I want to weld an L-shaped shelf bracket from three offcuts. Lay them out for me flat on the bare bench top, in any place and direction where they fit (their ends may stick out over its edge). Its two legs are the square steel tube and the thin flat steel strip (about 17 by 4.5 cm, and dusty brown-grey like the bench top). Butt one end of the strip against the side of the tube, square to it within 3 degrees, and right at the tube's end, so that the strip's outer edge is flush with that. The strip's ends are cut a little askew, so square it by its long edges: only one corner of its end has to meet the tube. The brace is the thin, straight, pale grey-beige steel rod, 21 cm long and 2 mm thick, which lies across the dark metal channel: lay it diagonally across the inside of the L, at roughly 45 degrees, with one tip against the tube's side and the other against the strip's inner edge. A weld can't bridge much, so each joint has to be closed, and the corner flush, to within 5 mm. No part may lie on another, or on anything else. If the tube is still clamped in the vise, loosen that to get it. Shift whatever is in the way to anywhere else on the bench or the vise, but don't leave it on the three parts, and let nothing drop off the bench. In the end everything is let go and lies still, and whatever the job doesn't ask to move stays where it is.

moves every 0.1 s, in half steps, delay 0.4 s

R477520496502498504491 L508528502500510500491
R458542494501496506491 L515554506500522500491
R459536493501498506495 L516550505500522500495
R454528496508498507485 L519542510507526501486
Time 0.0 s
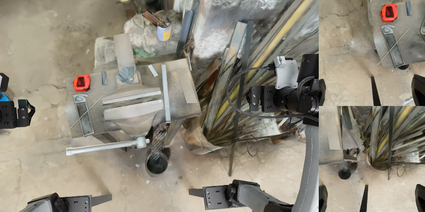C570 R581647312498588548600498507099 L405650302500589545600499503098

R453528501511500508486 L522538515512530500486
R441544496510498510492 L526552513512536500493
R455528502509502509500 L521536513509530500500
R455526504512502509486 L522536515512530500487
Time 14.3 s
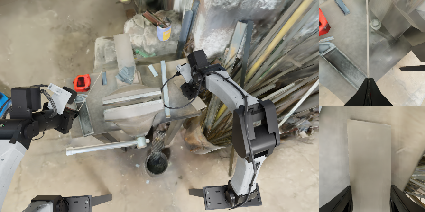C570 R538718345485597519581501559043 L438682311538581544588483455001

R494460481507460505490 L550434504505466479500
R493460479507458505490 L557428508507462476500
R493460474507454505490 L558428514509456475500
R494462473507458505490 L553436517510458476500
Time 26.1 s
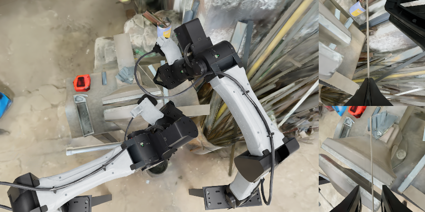C570 R504654329443581517570536562025 L514664313519551584555424534001

R499504503
R499504503
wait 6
R500504500
R500504500
hold
hold
R493510504
R484518509
R486516508
R483520507
R483518507
R483520507
R487520505499498498500
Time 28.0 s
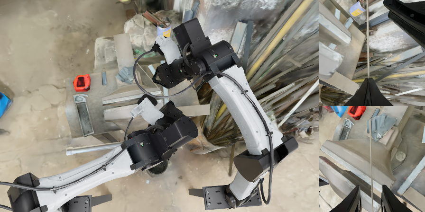C570 R503655330443580517570536562025 L514664313519551584555424534001

R489518504500498500495
R490518503500498500495
R489520504
R489520501
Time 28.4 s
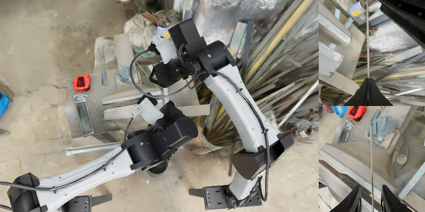C570 R500657331443580517570536562025 L514664313519551584555424534001

R490520499
R492520498
R494516497496500497489
R495516496496500497489
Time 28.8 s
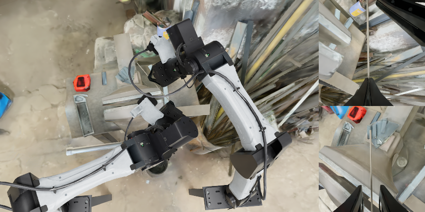C570 R499658333442580518569536563021 L514664313519551584555424534001

R498516496496500497494
R500512496
R500512496
R500512496
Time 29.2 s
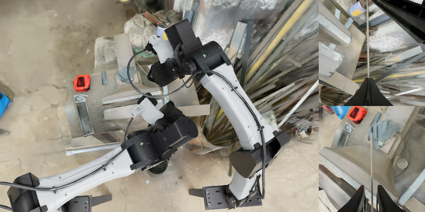C570 R498659333442580518569536563013 L514664313519551584555424534001

R500508496499500498490
R499502498500500500490
hold
hold
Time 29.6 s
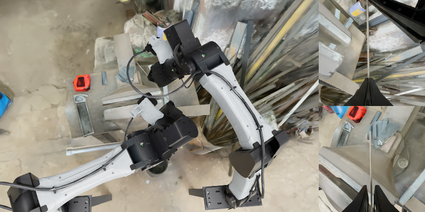C570 R498660333443580517569536562010 L514664313519551584555424534001

hold
hold
hold
hold
R500496500
R500496500
R500496500
R500496500
R500496500
R500496500
R502496499
hold
R500496500
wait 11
L500498500500500500518
L500498500500500500518
L500498500500500500513
hold
hold
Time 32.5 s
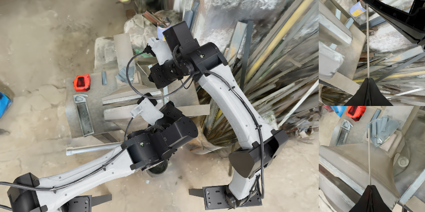C570 R498661333443581517569536562001 L514664313519551584555424534003

hold
R525506512 L496482480499500503514
R547514524501498497499 L490464462499500503514
R557536533503496494499 L486452450500500500522
R564560538505494488499 L482448451500496500515
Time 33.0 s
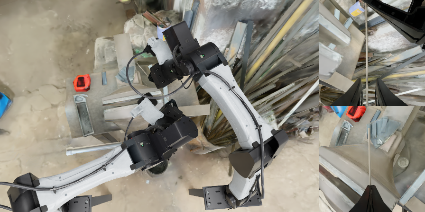C570 R498661333443580517569536562001 L514664313519551584555423534017

R552572533506492485499 L480460459499494503508
R543576533507488484499 L482482476498494505500
R540578540511488483499 L483504489497494506500
R543586545512490480499 L485514497497494506500
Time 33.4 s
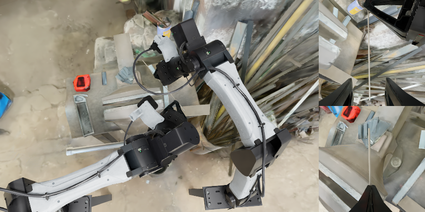C570 R503663336444581518570535562001 L515658308522551583555423532041

R535574538508492482499 L488510500498494505500
R535584538507494480499 L491508500499494503500
R538594541506492478499 L493508499
R546612543505492477499 L496506500
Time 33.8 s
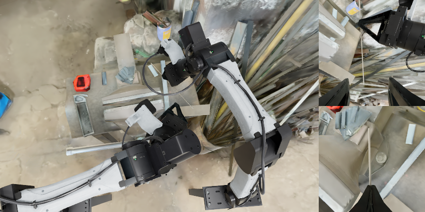C570 R510672340448583518570529566001 L514653304522551584555423533045

R539596538501494481499 L497506499
R539594538503494480499 L500504500
R539594538505494479499 L502504499
R545608539505494477499 L504504498
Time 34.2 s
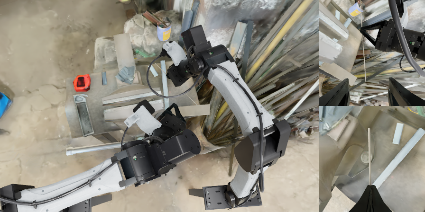C570 R514679344453585522569521569001 L512654304520551584555423534045

R540596531500496479499 L504504500
R542598531500494479499 L503504501
R541592532503494480499 L503504501
R541594530503494480499 L503504501
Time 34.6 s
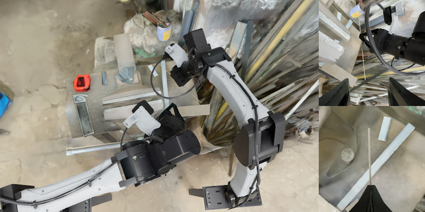C570 R519689349458588524569513572001 L512654304519551584554423534045

R538588523499496482499 L503504501
R529584516499496485499 L503504501
R524576510498496488499 L503504501
R522574506496498489499
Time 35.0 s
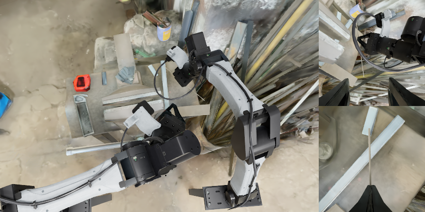C570 R524698354464589527568506573001 L512654303519551584554423534045

R521570505494498489499
R520566503492500490499
R518566499493500492499
R516566496492500493499
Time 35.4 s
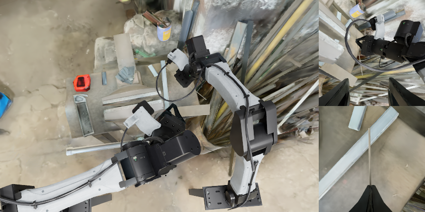C570 R526705357467590528566501575001 L512654303519551584554423534045

R515566494492500493499
R515564494492500493499
R515558494491500491499
R515552494491500491499
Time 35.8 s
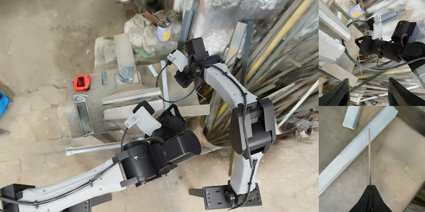C570 R526707358468590529566499575001 L512655303518551584555424534045

R515548494491500491499
R515546494492500493499
R514544492492500493499
R514544492492500493499
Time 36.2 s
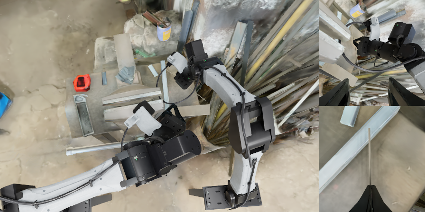C570 R526710358468590529566499575001 L512655303518551584555424534045

R513542491490500494499
R511530492493500495499
R507512496
R504500498
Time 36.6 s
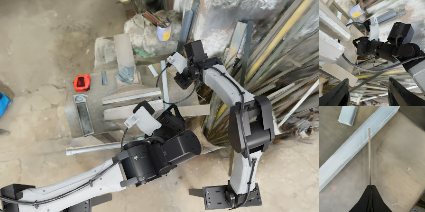C570 R527712358469590529566499575001 L512655303518551584555424534045

hold
R499496498
R499496498
hold
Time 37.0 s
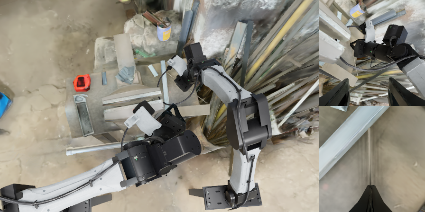C570 R528717357471592526566499575001 L512655303518551584555424534045

R500496500
R498496501
R499496503
R499496503
R499496503
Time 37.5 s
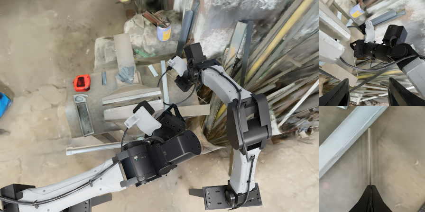C570 R528717357471592525566500575001 L512655303518551584555424534045

R499496503
R499496503
R499496503
R499496503
R499496503
R499496503
R497500504
R496504505
R496506505
R496510505
R496512505
R496514505
R496516502
R496516502
R497516499
R497516499
R499518498
R497518499
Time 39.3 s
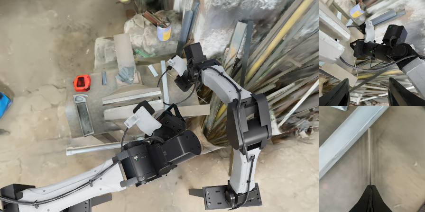C570 R528717357471592526566499575001 L512655303518551584555424534045

R498516496
R500512496
R499508494
R500506496
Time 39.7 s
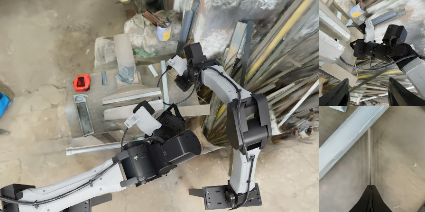C570 R528717358471592527566499575001 L512655303518551584555424534045

R500504496
hold
hold
hold
